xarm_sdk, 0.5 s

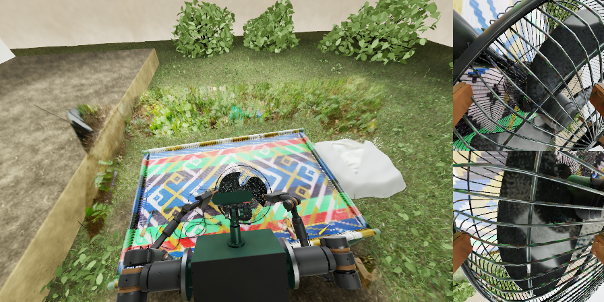R 489 -291 274, 57 38 -72, -26 92 28, 72. L 587 108 183, 56 -78 -28, 3 -32 95, 72. Camera -115 33 1442, 68 -3 -73, -8 -100 -3
right.set_servo_cartesian([489.3, -291.2, 274.1, 158.7, 39.1, -178.0])
right.set_gripper_position(850)
left.set_servo_cartesian([587.2, 107.6, 183.3, 106.4, -9.1, 33.3])
left.set_gripper_position(850)

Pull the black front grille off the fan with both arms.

right.set_servo_cartesian([484.7, -286.3, 281.3, 157.5, 39.1, -177.2])
right.set_gripper_position(845)
left.set_servo_cartesian([580.8, 106.5, 189.0, 106.0, -7.8, 33.4])
